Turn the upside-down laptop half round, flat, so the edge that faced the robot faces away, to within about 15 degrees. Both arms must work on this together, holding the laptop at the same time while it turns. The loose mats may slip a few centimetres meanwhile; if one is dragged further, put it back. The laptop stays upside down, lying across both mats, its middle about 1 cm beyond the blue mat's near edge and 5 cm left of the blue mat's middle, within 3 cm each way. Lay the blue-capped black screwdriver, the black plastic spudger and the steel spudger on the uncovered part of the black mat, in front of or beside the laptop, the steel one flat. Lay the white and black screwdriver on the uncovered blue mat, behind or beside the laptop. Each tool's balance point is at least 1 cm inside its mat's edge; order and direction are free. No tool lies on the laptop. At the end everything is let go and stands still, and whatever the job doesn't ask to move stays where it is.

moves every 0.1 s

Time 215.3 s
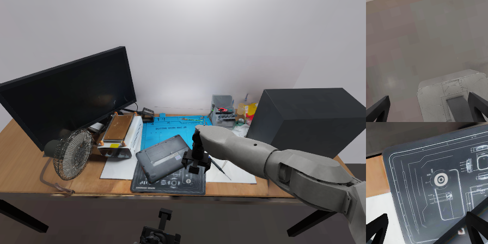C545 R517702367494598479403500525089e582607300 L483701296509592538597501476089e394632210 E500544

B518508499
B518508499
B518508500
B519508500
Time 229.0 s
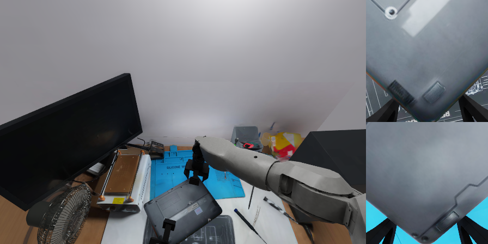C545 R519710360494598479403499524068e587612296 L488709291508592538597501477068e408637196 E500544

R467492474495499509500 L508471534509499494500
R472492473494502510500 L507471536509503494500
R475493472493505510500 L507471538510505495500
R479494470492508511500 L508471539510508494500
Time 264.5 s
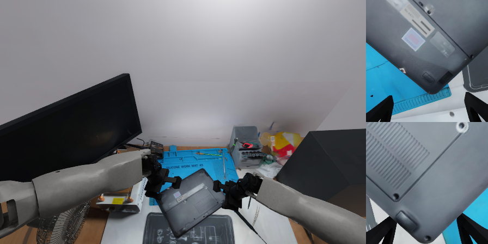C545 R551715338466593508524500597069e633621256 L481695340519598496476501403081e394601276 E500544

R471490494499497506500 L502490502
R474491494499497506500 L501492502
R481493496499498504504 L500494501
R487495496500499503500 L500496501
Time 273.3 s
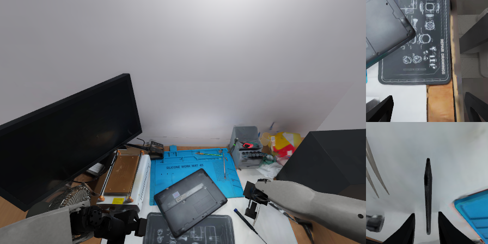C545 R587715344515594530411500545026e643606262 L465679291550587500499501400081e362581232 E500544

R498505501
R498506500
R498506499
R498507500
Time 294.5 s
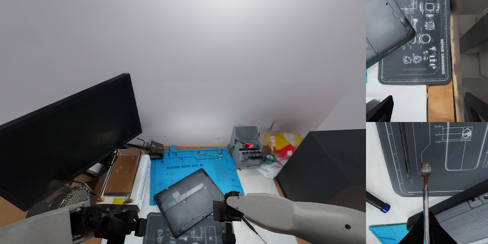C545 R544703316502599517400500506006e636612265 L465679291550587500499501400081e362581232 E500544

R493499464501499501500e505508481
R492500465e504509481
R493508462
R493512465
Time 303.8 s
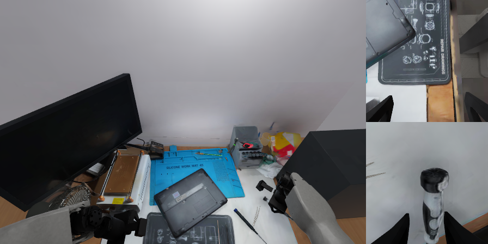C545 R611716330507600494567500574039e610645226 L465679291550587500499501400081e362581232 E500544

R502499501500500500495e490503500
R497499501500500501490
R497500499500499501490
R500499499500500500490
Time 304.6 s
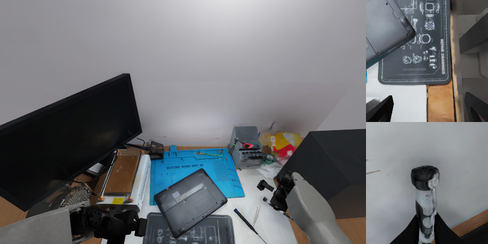C545 R611716330507600494567499574016e608646226 L465679291550587500499501400081e362581232 E500544

R500498501500500500495
R500499500500500500495
R501493500500500500505
R500487500
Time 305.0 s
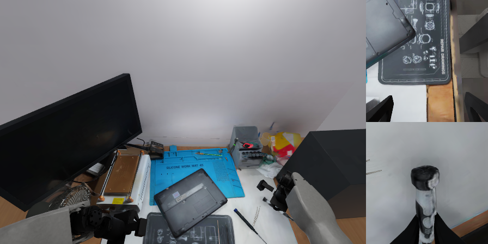C545 R611715330506600494567501574016e608646226 L465679291550587500499501400081e362581232 E500544

R500477500
R503467501e505497497
R505471501e501499497
R502480502
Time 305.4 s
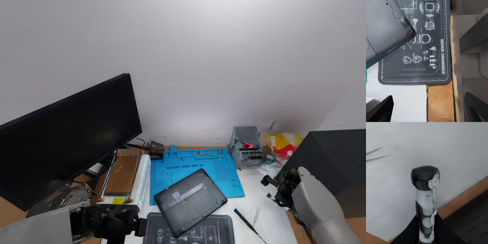C545 R612705330507600494568500573016e610645225 L465679291550587500499501400081e362581232 E500544

R497491500
R499497499
hold
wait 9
R499499502500498500500
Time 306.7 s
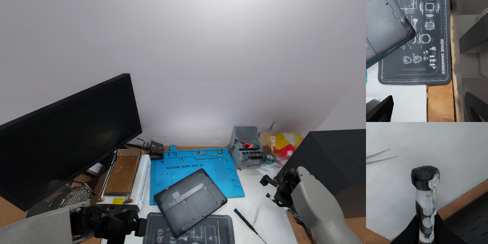C545 R611704330506600494567500574016e610645225 L465679291550587500499501400081e362581232 E500544

R497499503500496500500
R493498505500491500500
R490498508501487500500
R488496512501483500500e498498508
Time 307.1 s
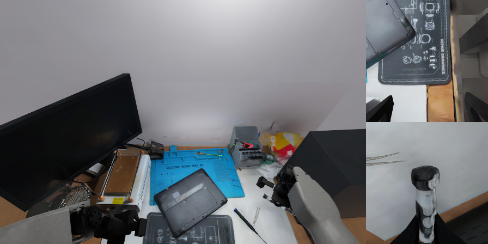C545 R608705331508600494555501583016e610645226 L465679291550587500499501400081e362581232 E500544

R487496513500481500500e501497511
R485496515500481500500
R486496515501481500500
R488495515501481501500
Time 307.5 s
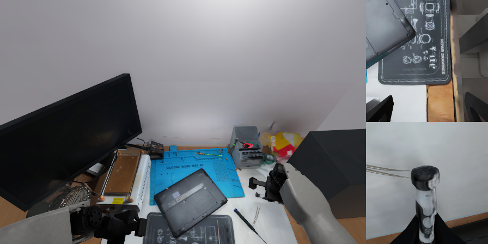C545 R601704335509600497529500596016e611644230 L465679291550587500499501400081e362581232 E500544

R488496513501481501500e515489514
R488496514501481500500e517488515
R492494514500480499500
R491494517501481500500
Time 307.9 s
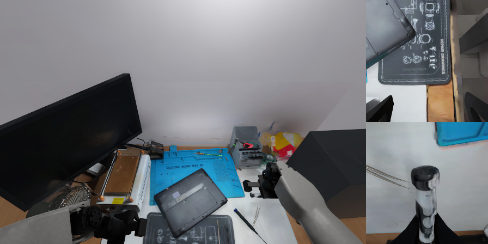C545 R595704339509600499501500600016e615641235 L465679291550587500499501400081e362581232 E500544

R488494517501481500500
R486496514501481500500e509490516
R486496514501481500500e510489517
R490494515500481500500
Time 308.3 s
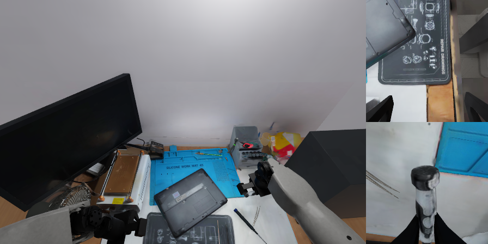C545 R588705343508600502472501596016e618638240 L465679291550587500499501400081e362581232 E500544

R491493517501481500500
R487494517501481500500
R486496514501481500500
R485496514501481501500e504490517
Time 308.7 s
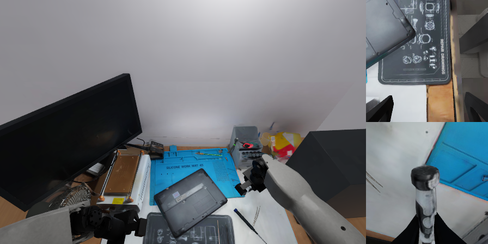C545 R583704348507600505447500585016e618636245 L465679291550587500499501400081e362581232 E500544

R486496514500481501500e504490518
R490494516500481500500
R489493518501481500500
R487493517501481500500
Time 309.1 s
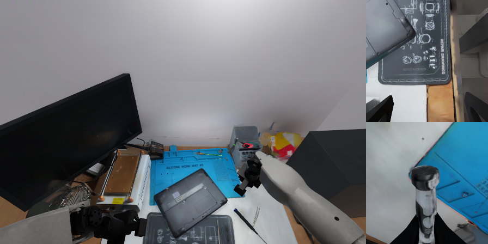C545 R578704353505600506425500566016e619633251 L465679291550587500499501400081e362581232 E500544

R486494515501481500500
R485495515501481500500
R485495515501481500500
R485495515501481501500
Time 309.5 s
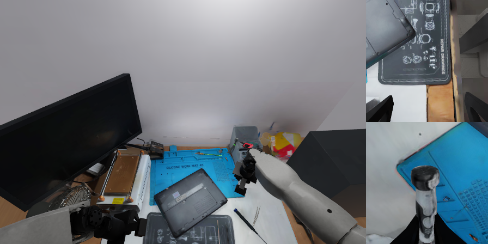C545 R573703357504600508410500543016e618631257 L465679291550587500499501400081e362581232 E500544

R483495515500481501500
R484495515500481500500
R481494517501480501500e503481526
R480493518501480501500e506477529
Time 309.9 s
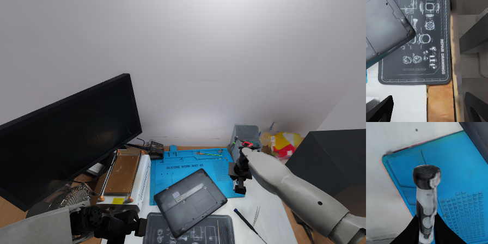C545 R566706359501600507401500515016e618627263 L465679291550587500499501400081e362581232 E500544

R485489522502480500500
R491493524503485500500
R491504519501488500500e495482526
R488517511500492500500e492483525
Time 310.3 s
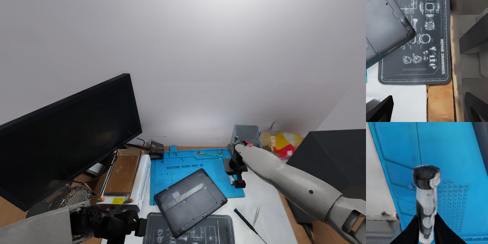C545 R562707365499600509400499494016e617621272 L465679291550587500499501400081e362581232 E500544

R486520511500494500500
R491513514
R493509511e491490516
R495506505e498486515
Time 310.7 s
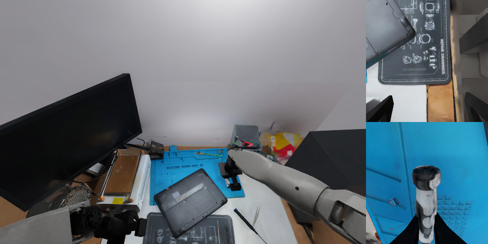C545 R559715367499600509400500490017e613619278 L465679291550587500499501400081e362581232 E500544

R498499506
R499498504501501501517
R500499502500500500517
R499498502500500500511e500495504
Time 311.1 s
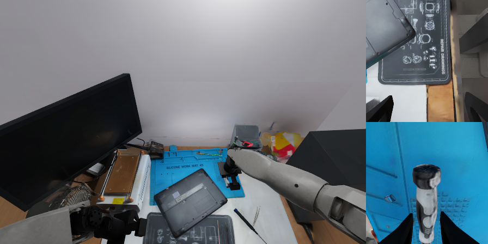C545 R559715368499600509400500490031e614617280 L465679291550587500499501400081e362581232 E500544

R498498502
R498497503
R498497502
R499493501
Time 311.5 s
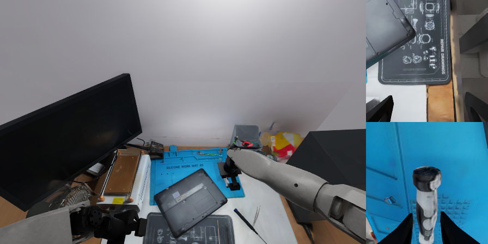C545 R558715368499600509400500490032e614616280 L465679291550587500499501400081e362581232 E500544

R500489501
R501480501
R501473502e516478510
R502481502e513479510
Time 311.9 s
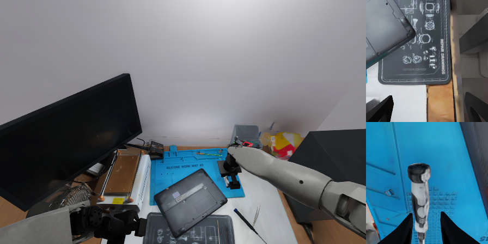C545 R557710367498600508401498490032e617614281 L465679291550587500499501400081e362581232 E500544

R505487507
R503493506
R502500499
R502501497
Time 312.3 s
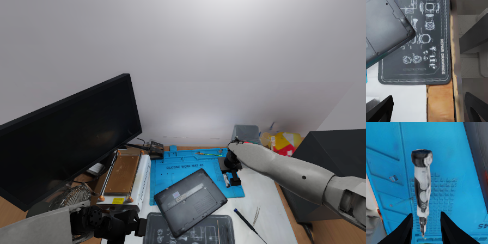C545 R557706369498600509401498490032e618611283 L465679291550587500499501400081e362581232 E500544

R502501498
R502500499
hold
R500494500
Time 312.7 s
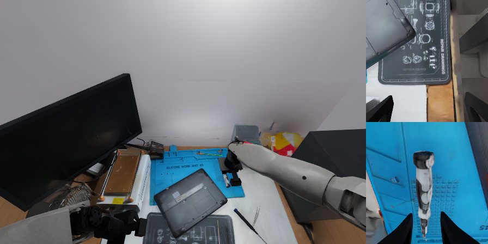C545 R558707369498600509400499490032e618611283 L465679291550587500499501400081e362581232 E500544

R500490500
R501491501
R500495500e503491505
R500497501e502492505
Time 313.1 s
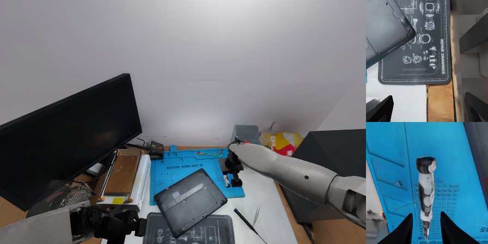C545 R559707367499600508400500491032e619610283 L465679291550587500499501400081e362581232 E500544

R500494505
R499494505
R499496502
R498498500
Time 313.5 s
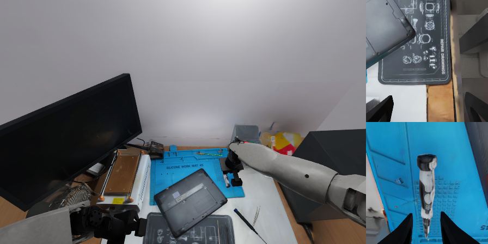C545 R559706368499600509400500491032e620609284 L465679291550587500499501400081e362581232 E500544

hold
R500498501
R500498501
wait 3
R502499494500498500500
R503499488500497500500
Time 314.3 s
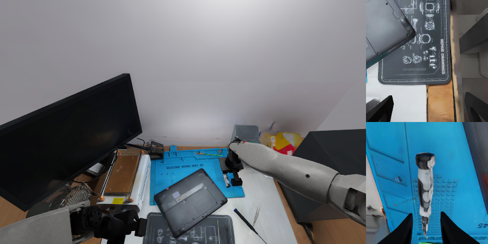C545 R558705368498600509401499489032e621608283 L465679291550587500499501400081e362581232 E500544

R508499476500494500500
R512500467500491499500e529481492
R512502472499494499500e523480497
R514497477500494499500
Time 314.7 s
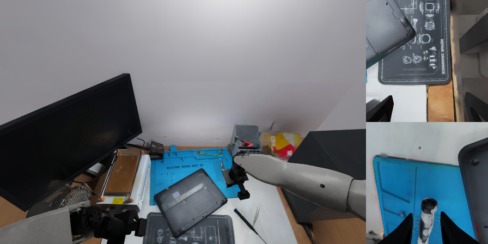C545 R561707354498600507402500478032e630604280 L465679291550587500499501400081e362581232 E500544

R510489481502493501500
R510492469501491501500
R511499477500494499500
R511503473499494499505
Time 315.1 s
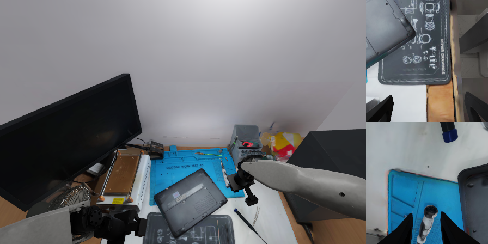C545 R564704346497600509405500469033e637600275 L465679291550587500499501400081e362581232 E500544

R509501469499492500505
R509498461499490501500
R511500475499494499500
R512501474499495499500
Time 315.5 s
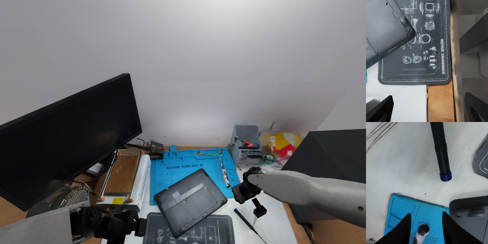C545 R567704335496600508409500458036e644598270 L465679291550587500499501400081e362581232 E500544

R510500469500492500500
R508498465500491501500
R511501474499495499500
R508500480499496499500
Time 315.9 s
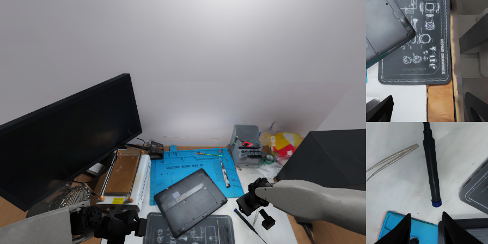C545 R570704324495600507414499450036e649595265 L465679291550587500499501400081e362581232 E500544

R506499483500495500500e509500485
R504498482500495501500e509501484
R506502480499497500500
R506504481498497499500
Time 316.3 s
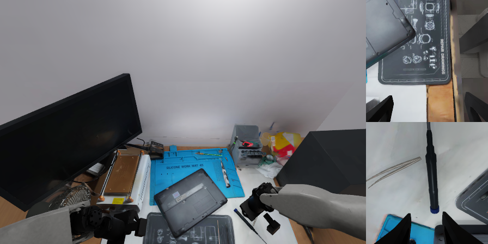C545 R571704319494600508416500445036e651595261 L465679291550587500499501400081e362581232 E500544

R503501488
R502499492500498500500
R503499492
R504500491500498500500
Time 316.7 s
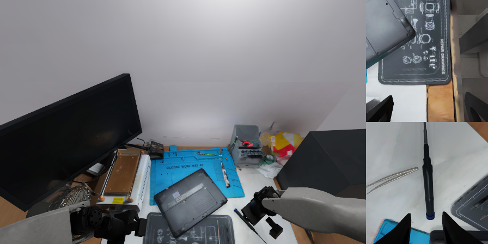C545 R572703317494600508418500443036e653595259 L465679291550587500499501400081e362581232 E500544

R504500491
R502500492
R501500496e501503494
R500500498e500503495
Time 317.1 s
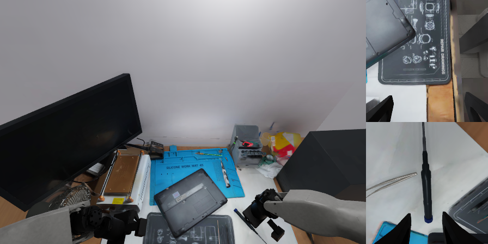C545 R572703315494599508419499442036e654595258 L465679291550587500499501400081e362581232 E500544

R501502496
R502502495
R501500498
hold
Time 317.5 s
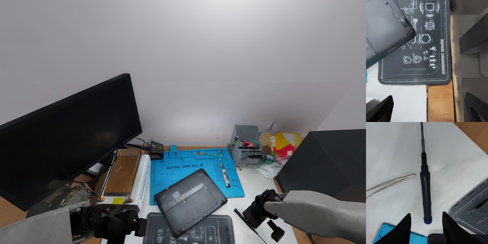C545 R573704314494600508419499442036e653595257 L465679291550587500499501400081e362581232 E500544

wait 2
R500505500499499500500
R500511500
R498520501500498500500
R496526501500497500500
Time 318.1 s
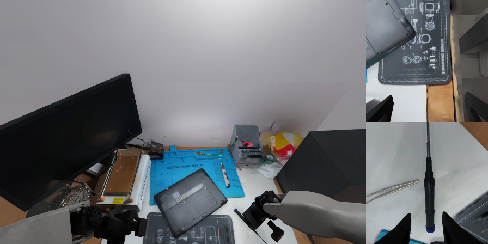C545 R574709315494600507420500440036e652597258 L465679291550587500499501400081e362581232 E500544

R494523499
R494516500e492513499
R496509501e495510496
R496507498
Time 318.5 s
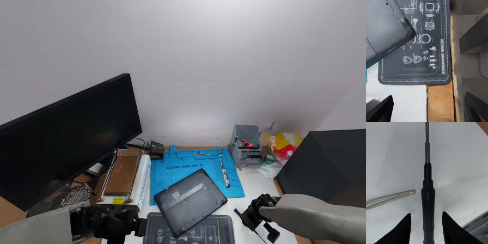C545 R573715315494600507421499439036e650601258 L465679291550587500499501400081e362581232 E500544

R497504496499500500495
R497500500500500500495
R496499500500499501490
R497499500500499501490
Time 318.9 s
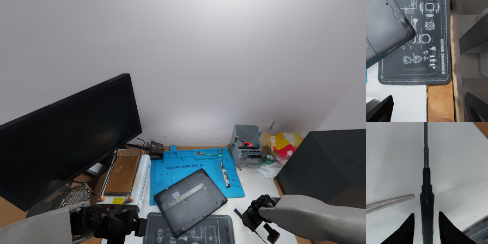C545 R573716314494600507421499439025e649601258 L465679291550587500499501400081e362581232 E500544

R497499501500500500490
R497499501501500500490
R497499501500500501490
R498499500500500501493
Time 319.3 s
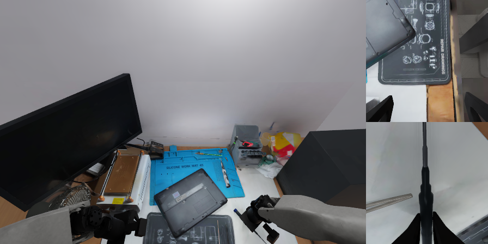C545 R572716314494600507421499439014e649601258 L465679291550587500499501400081e362581232 E500544

R500498500500500500493
R500498500500500500495
R500498501500500500495
R500493501500500500505
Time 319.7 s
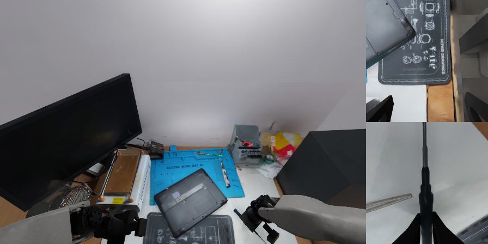C545 R572716314494600506421499439014e649601258 L465679291550587500499501400081e362581232 E500544

R500487500
R502477499
R502467501
R504470505
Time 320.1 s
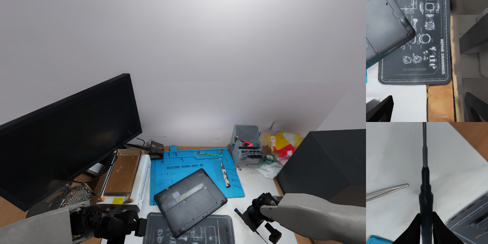C545 R571708313493600506421498439014e651599257 L465679291550587500499501400081e362581232 E500544

R504478504
R503489500
R503495499
R502498500
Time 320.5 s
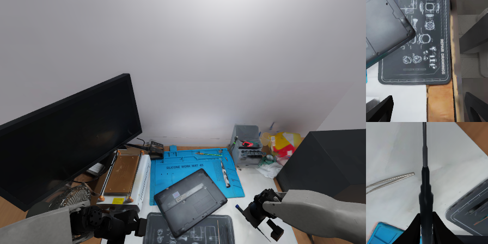C545 R572704314493600506421499439014e653597256 L465679291550587500499501400081e362581232 E500544

R502498500
R502498500
R502498500
R501498500
R501498500
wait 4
R497499500500502500500
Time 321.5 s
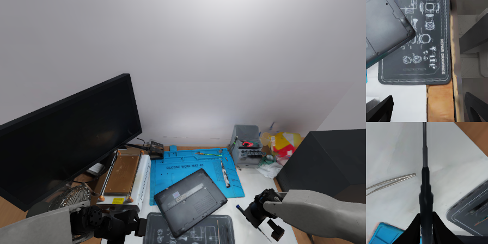C545 R572704314494600506420499439014e653597256 L465679291550587500499501400081e362581232 E500544

R495499499500504500500
R488500495500508500500
R482500493500512501500
R473501489500515502500
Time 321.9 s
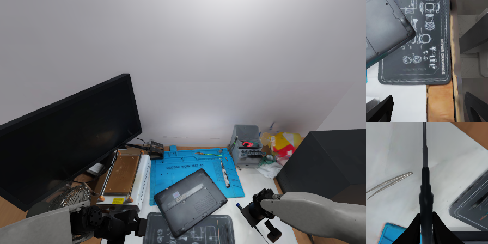C545 R570703314497600508412501452014e652599256 L465679291550587500499501400081e362581232 E500544

R470501488499517501500e488512506
R469501488499517501500e487512508
R469498493500517501500
R470496495501518501500
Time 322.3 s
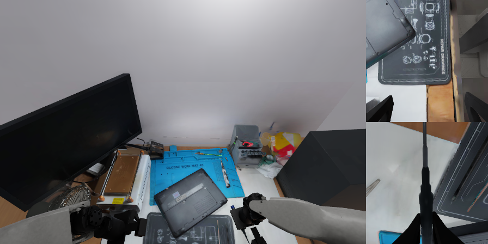C545 R560703311499600509403501477014e647605258 L465679291550587500499501400081e362581232 E500544

R470499491500518501500
R470501487499518501500
R470501487499518501500
R469501488500518501500
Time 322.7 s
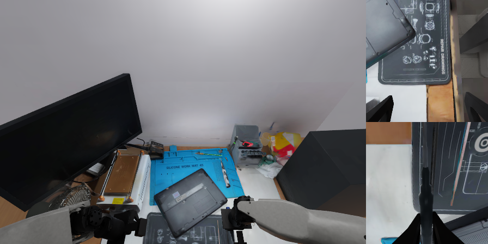C545 R551703309502600509400501504014e641611258 L465679291550587500499501400081e362581232 E500544

R470499490500518501500
R469499489500518502500
R470500488500518501500
R471500488499518501500
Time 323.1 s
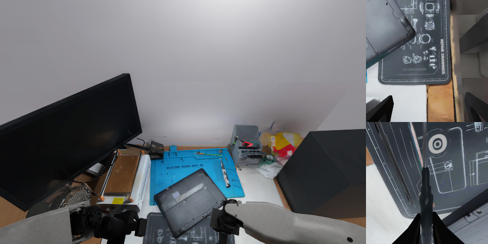C545 R541703306504599509405501531014e634619258 L465679291550587500499501400081e362581232 E500544

R470500488499518501500
R471501490499518501500
R470502489499517501500
R472509490500514501500
